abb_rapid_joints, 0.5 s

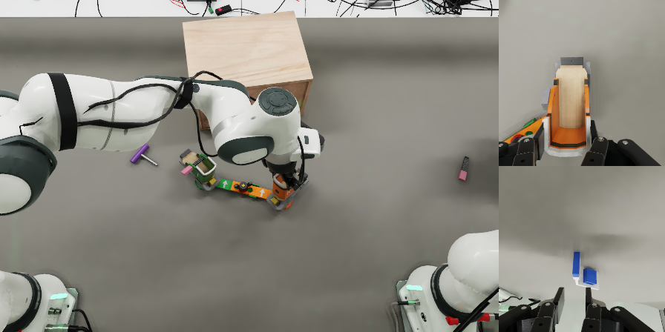R joints -24 31 -12 -115 -23 100 -24, 258 -858 68, -79 -2 -61, 3 -100 -1, 28. L joints -33 39 -36 -95 20 131 -29, 286 -120 126, -7 -13 -99, -72 -68 14, 49. Camera -60 -3 1028, 40 -3 -92, -3 -100 2
T_ROB_R: MoveAbsJ [-23.9,30.7,-12.4,-114.9,-23.1,100.1,-24.1], vmax, fine, tool0;
T_ROB_R: g_MoveTo 27.9;
T_ROB_L: MoveAbsJ [-33.4,38.7,-36.1,-94.8,19.7,131.1,-28.6], vmax, fine, tool0;
T_ROB_L: g_MoveTo 49.0;

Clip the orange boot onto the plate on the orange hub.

T_ROB_R: g_MoveTo 28.0;
T_ROB_L: MoveAbsJ [-33.2,38.8,-36.1,-95.2,19.8,132.2,-28.8], vmax, fine, tool0;
T_ROB_L: g_MoveTo 8.7;
